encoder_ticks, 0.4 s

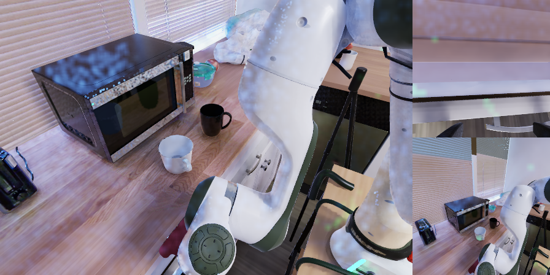R joints 4 22 36 -142 -75 145 153, 362 270 -94, 30 -20 -93, -8 -98 19, 84. Camera 182 472 569, 42 -63 -65, -83 -55 0
2089,2295,2454,431,1200,3693,3785,84

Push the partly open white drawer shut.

2102,2334,2413,484,1201,3710,3737,84
